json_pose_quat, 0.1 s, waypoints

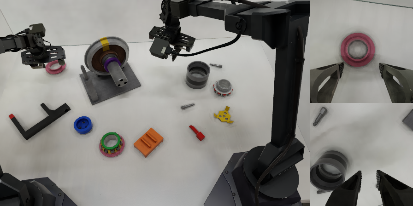R 451 -139 151, 2 0 -100, 58 81 1, 20. L 577 321 58, 42 3 -91, 6 -100 0, 67. Camera -119 -3 715, 56 -8 -83, -15 -99 -1
{"right": {"position": [0.451, -0.139, 0.151], "rotation": [0.007, 0.307, 0.952, 0.005], "gripper": 0.020}, "left": {"position": [0.577, 0.321, 0.058], "rotation": [0.009, -0.976, -0.028, -0.216], "gripper": 0.067}}

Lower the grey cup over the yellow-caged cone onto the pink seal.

{"right": {"position": [0.466, -0.182, 0.134], "rotation": [0.003, 0.320, 0.947, 0.002], "gripper": 0.019}, "left": {"position": [0.590, 0.325, 0.062], "rotation": [0.012, -0.972, -0.031, -0.232]}}
